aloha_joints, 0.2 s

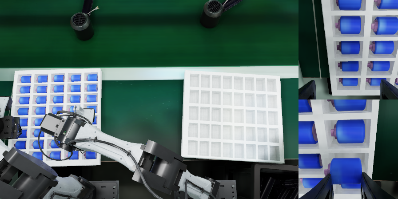R joints 67 124 103 -65 0 66, 167 198 74, 2 6 -100, 2 -100 -6, 33. L joints 51 99 79 -70 0 50, 195 444 121, 0 0 -100, 3 -100 0, 70. Camera 49 -9 1060, 26 0 -97, -1 -100 0
[0.895, 1.725, 1.379, -1.223, 0.000, 0.868, 0.72, 1.168, 2.163, 1.793, -1.142, -0.004, 1.151, 0.33]

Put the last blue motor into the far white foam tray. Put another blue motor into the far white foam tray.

[0.895, 1.725, 1.379, -1.223, 0.000, 0.868, 0.72, 1.167, 2.195, 1.792, -1.149, -0.008, 1.132, 0.23]
